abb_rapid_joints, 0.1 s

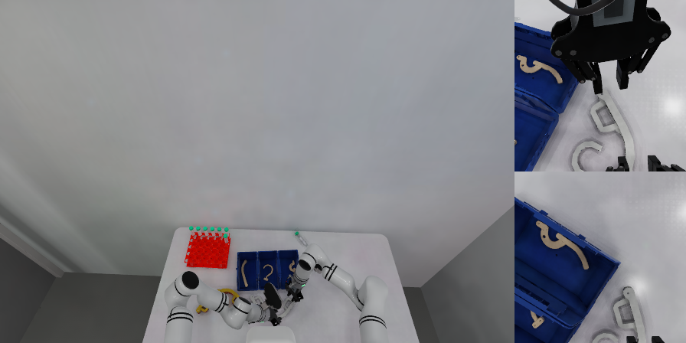R joints 61 94 -125 -69 72 86 106, 339 -99 110, -8 12 -99, -83 -56 -1, 20. L joints -78 -93 -3 -97 -40 33 118, 279 -35 65, 19 -41 -89, -90 -43 0, 26. Camera -58 28 1317, 68 1 -73, -1 -100 -2
T_ROB_R: MoveAbsJ [61.4,94.0,-124.5,-69.4,72.1,85.9,105.5], vmax, fine, tool0;
T_ROB_R: g_MoveTo 20.4;
T_ROB_L: MoveAbsJ [-78.4,-93.4,-3.4,-97.1,-40.2,32.6,118.5], vmax, fine, tool0;
T_ROB_L: g_MoveTo 26.3;

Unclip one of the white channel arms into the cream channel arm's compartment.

T_ROB_R: MoveAbsJ [61.5,94.1,-124.6,-69.4,72.1,86.0,105.7], vmax, fine, tool0;
T_ROB_R: g_MoveTo 19.7;
T_ROB_L: MoveAbsJ [-78.4,-93.6,-3.4,-97.1,-40.3,32.7,118.4], vmax, fine, tool0;
T_ROB_L: g_MoveTo 25.7;
